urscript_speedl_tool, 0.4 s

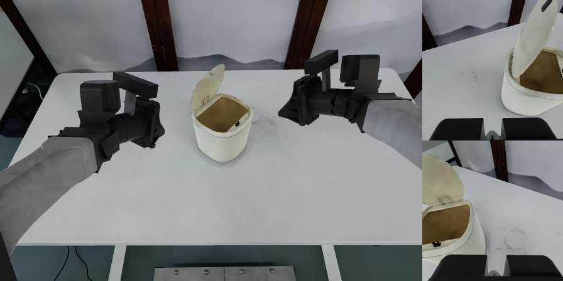R 168 510 456, -67 46 59, 72 19 67, 0. L -135 512 404, 45 54 71, 86 -5 -51, 0. Camera 644, -2 80 59, 100 2 0

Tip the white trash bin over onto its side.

speedl(in_tool([0.002, 0.017, 0.074, 0.43, 0.10, -0.17]), a=5) # right
rq_move(255) # right
speedl(in_tool([0.001, 0.003, 0.065, -0.27, 0.07, 0.15]), a=5) # left
rq_move(255) # left
